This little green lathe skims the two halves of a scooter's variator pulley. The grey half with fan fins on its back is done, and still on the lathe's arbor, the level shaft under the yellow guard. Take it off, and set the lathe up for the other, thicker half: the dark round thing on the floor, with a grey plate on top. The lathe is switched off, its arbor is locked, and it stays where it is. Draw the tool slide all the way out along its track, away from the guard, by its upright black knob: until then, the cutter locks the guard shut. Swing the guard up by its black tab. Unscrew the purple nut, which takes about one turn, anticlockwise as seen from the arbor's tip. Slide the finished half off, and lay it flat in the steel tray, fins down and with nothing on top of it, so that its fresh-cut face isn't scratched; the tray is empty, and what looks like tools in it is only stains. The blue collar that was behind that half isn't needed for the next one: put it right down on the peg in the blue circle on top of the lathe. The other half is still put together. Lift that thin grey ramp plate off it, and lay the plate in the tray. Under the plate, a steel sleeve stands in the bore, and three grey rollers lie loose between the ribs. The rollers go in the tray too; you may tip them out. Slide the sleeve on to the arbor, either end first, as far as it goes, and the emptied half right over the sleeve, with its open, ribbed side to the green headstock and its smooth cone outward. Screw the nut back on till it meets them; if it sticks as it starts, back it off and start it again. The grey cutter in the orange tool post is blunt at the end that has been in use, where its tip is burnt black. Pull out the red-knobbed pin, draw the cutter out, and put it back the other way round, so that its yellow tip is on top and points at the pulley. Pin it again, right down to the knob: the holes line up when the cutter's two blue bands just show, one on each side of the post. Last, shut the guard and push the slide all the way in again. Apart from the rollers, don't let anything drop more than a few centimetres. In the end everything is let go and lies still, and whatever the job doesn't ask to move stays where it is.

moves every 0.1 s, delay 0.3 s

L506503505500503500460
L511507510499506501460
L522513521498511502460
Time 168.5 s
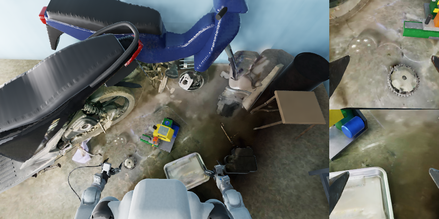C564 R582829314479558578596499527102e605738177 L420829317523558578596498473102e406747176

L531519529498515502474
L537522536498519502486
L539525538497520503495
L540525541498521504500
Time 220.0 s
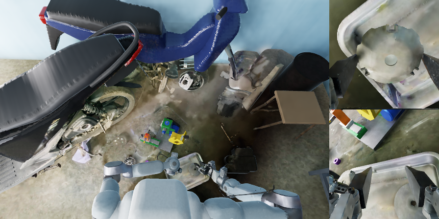C564 R562844316442556559581539543046e637721244 L525870302508600502597492479081e431775284

R489480513517488493500e500503496 L498525499
R492486510511492496500e500504494 L497517500
R496494503505496498500 L499508500
L500502500
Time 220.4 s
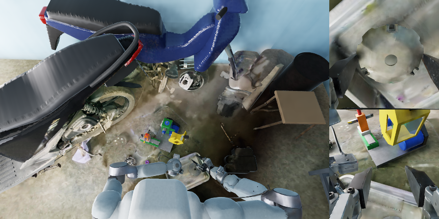C564 R555833322434545560570507571046e637721245 L526882302508600502597493477081e436776283

R499501498
hold
hold
R498500498
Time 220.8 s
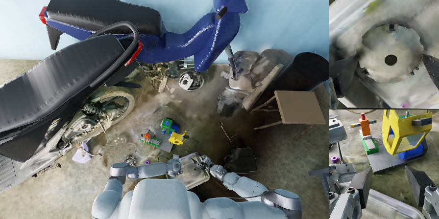C564 R554831324432542560566499575046e637722244 L526886302507600502597493477081e438777283

R498500499
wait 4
L500500500501500500514
L500500500501500500511
L500500500500500500507
hold
hold
hold
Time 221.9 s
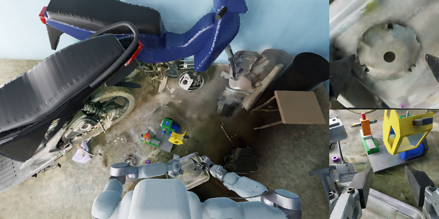C564 R554831324432542560566500575046e637722244 L526885303508600503597493477090e438777283

hold
L499492500
L500484500
L500467503
L500455503
L494452515501501497460
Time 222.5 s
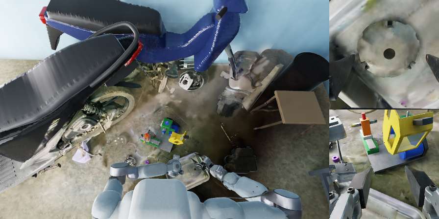C564 R554831324432542560566500575046e637722244 L526884302507600502597493477091e437776283

L487454524501501495460
L471463541502501494466
L468469547502502493485e455467521
L461472552502501493494e455461521
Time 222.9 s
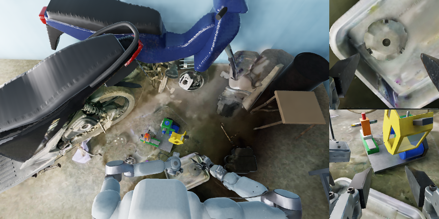C564 R554831324432542560566500575046e637722244 L524867304509600501597491476070e430773286

L462472553502502493500
L461474551502502494500
L463474552502501493500
L468479555502501493500e477463514
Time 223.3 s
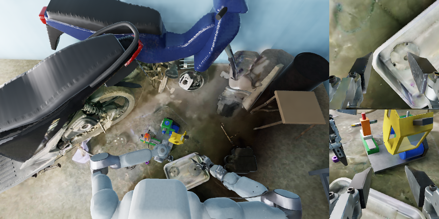C564 R554831324432542560566500575046e637722244 L511855323520598502594481473045e412760293

L472484557502501494500e486454526
L481492562502501496500
L487499565502501496500
L496506561501501496500e531464538
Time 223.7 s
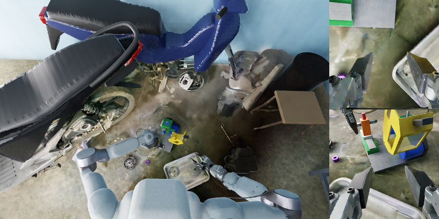C564 R554831324432542560566500575046e637722244 L500845342532595502590470470045e402747298

L496511558501500498500e539472534
L498517544
L499521530502499501500
L504525513
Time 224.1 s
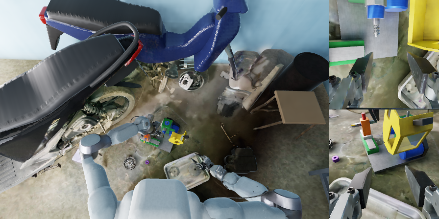C564 R554831324432542560566500575046e637722244 L500845365541591501586462467045e409733311

L506529505e527506507
L507526502e525503507
L503521504
L498511505501499501472
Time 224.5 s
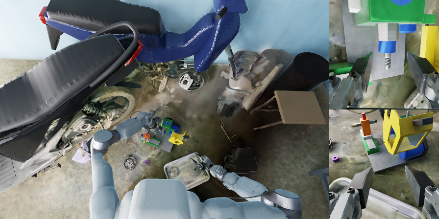C564 R554831324432542560566500575046e637722244 L503853375542591502586461467045e421733316

L497506501500500500472
L498502501500500500481
L499501501501500500488
L499501501501500501488
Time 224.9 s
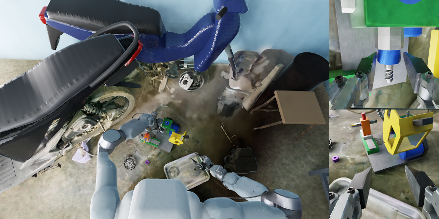C564 R554831324432542560566500575046e637722244 L505859375541591502586462466033e429735318

L499501501500500500488
hold
hold
hold
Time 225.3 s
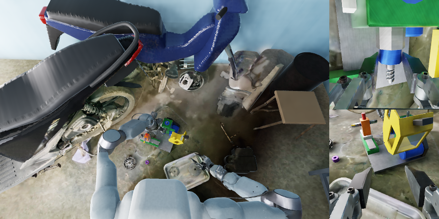C564 R554831324432542560566500575046e637722244 L505859375541591502586462466030e429735317

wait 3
L499500501
hold
hold
Le500495502
Le500495502
hold
hold
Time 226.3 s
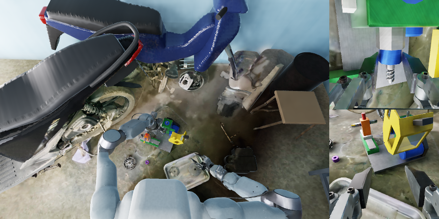C564 R554831324432542560566500575046e637722244 L505859376542591502586461467030e429735318

hold
L499500498
L499500497
L498500494
L497500492
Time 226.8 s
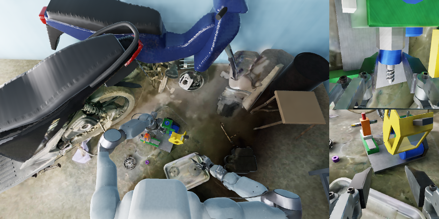C564 R554831324432542560566500575046e637722244 L504859375542591502586462466030e429734318

L498501493e501491504
L498501494e502489505
L496501492
L497502492
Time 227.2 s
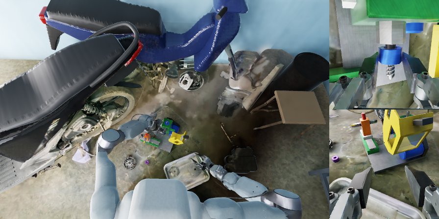C564 R554831324432542560566500575046e637722244 L504859374542591503586461467030e427734318

L497502492
L496503491
L496503491e499493502
L496502491e500492503
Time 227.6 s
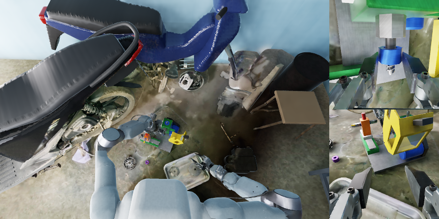C564 R554831324432542560566500575046e637722244 L503859372542591503586462466030e427731319

L495503489
L496503490
L496503490
L495503489
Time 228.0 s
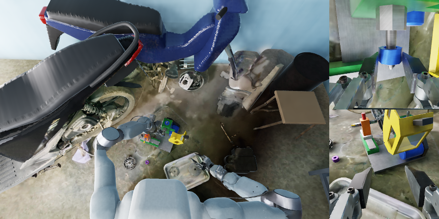C564 R554831324432542560566500575046e637722244 L502860370542591503586461466030e426729319

L495503489
L495503489e500494502
L495503489e501493502
L495504490
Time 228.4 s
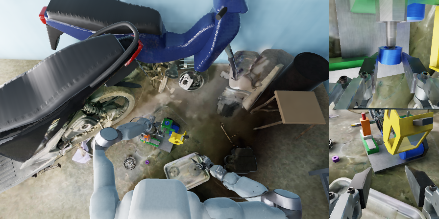C564 R554831324432542560566500575046e637722244 L502860368542591503586461466030e424728319

L495504489
L494504488
L495504488
L496503491
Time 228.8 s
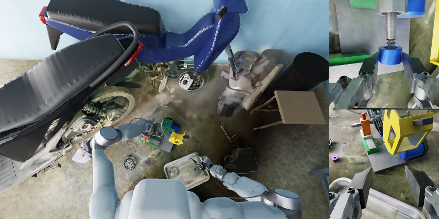C564 R554831324432542560566500575046e637722244 L501860366542591503586461466030e424726320

L500500497
hold
hold
hold
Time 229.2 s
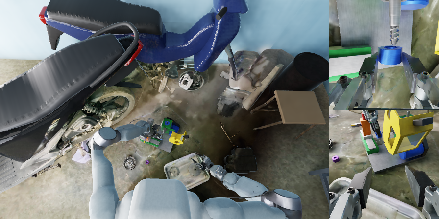C564 R554831324432542560566500575046e637722244 L499861363541591502586462466030e422725319

L499492496
L497485494
L499474499507500498490
L502467503514500496490
L507465506521500494490
L511467511527501492490
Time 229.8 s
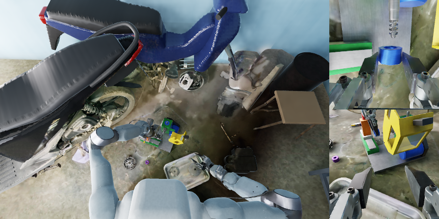C564 R554831324432542560566500575046e637722244 L498857363541591505586463466030e419723319

L513471510528501492490
L511475512528500492490
L513482515529500492490e493527489
L511490519529499493490e502538490
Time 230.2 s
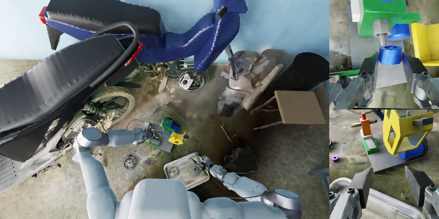C564 R554831324432542560566500575046e637722244 L499843371549579537583470454030e407718315

L514498526529499492490
L516502533530499492490
L513507533526498494490
L510510532523498495490e533562478
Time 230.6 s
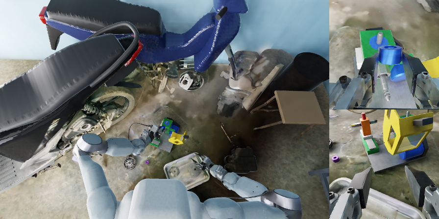C564 R554831324432542560566500575046e637722244 L505834380557549566580484443030e406729311

L504510524516498497490e520553473
L494516515507496499490
L495507508503498500490
L500501504e501509493
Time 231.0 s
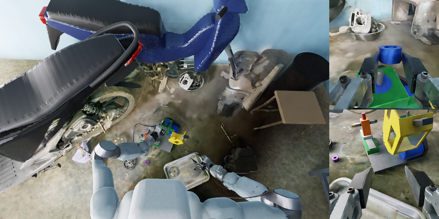C564 R554831324432542560566500575046e637722244 L513835391561515578579498439030e419749307

Le499506494
L498501500
hold
hold
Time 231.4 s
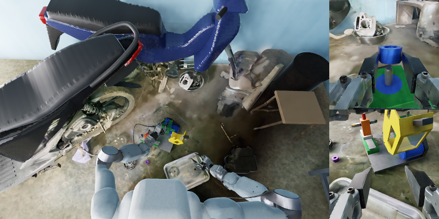C564 R554831324432542560566500575046e637722244 L512837394559511580580500440030e422757302

hold
hold
hold
hold
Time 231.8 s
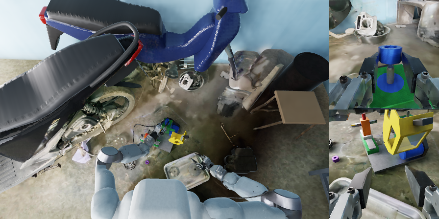C564 R554831324432542560566500575046e637722244 L511837394559511580581500441030e421758301

hold
L500504500
L500506500501500499490
L501506500e503514487
L500506500500499500507e501515485
L497507502
L497507502
L499507501
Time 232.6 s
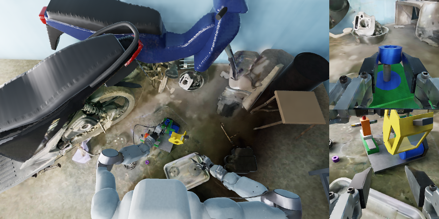C564 R554831324432542560566500575046e637722244 L513839394560510580580500440030e422761298

L501506499e504514486
L500506500e502515484
L498508500
L499507500
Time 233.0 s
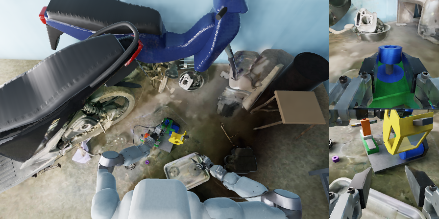C564 R554831324432542560566500575046e637722244 L512842394559511580581501441030e423764295

L500506500
L500507499e507511489
L500509499e508513487
L499510500
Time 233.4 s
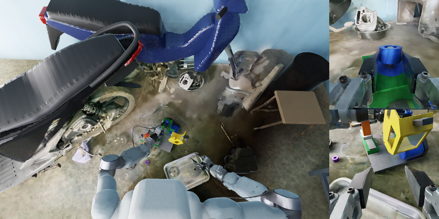C564 R554831324432542560566500575046e637722244 L511844394558510580581500441030e425768291

L500508500
L500503499
L500503499
L500503499
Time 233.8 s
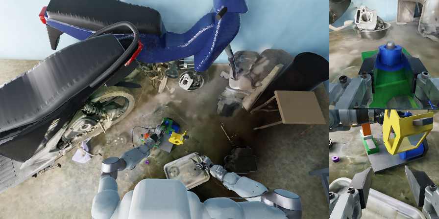C564 R554831324432542560566500575046e637722244 L511846394559510580581500441030e426771288

L500503499
L500503499
L500503499
L500503499
L500503499500500500514
L500502499500500500514
L500502499500501500510
L501502498
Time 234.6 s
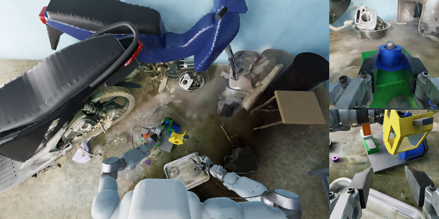C564 R554831324432542560566500575046e637722244 L511846394558510581581500441032e427771288

L501502498
L501502498
L501502498
L496499491
